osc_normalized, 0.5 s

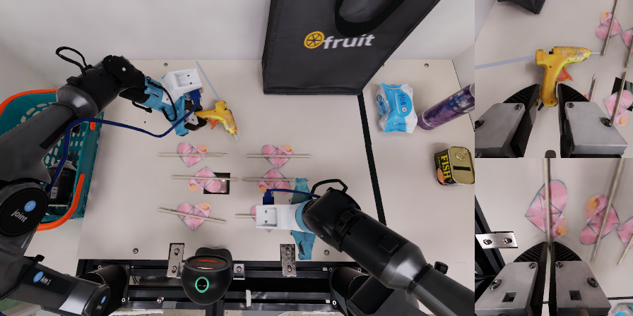R 152 -159 20, 1 0 -100, 100 -1 1, 7. L 420 85 46, 13 -49 -86, -95 -31 2, 31. Camera 143 -25 585, 28 1 -96, 1 -100 -1

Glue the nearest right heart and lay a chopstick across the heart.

[0.008, -0.036, 0.336, 0.029, -0.038, -0.090, 0.63, 0.000, 0.000, 0.000, 0.000, 0.000, 0.000, 1.00]
